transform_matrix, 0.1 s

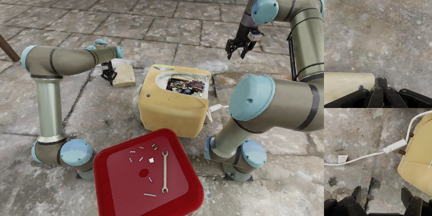R 451 -377 399, -1 0 -100, -17 99 0, 70. L 632 419 38, -36 -7 -93, -19 98 0, 0. Camera -271 1 888, 61 1 -79, 1 -100 -1
right matrix: -0.986 -0.167 -0.007 0.451 -0.167 0.986 0.002 -0.377 0.007 0.003 -1.000 0.399; gripper: 0.070
left matrix: -0.911 -0.195 -0.364 0.632 -0.182 0.981 -0.068 0.419 0.370 0.004 -0.929 0.038; gripper: 0.000

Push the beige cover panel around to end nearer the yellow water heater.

right matrix: -0.986 -0.166 -0.008 0.451 -0.166 0.986 0.002 -0.377 0.008 0.003 -1.000 0.399
left matrix: -0.899 -0.248 -0.361 0.629 -0.232 0.969 -0.088 0.406 0.372 0.005 -0.928 0.034
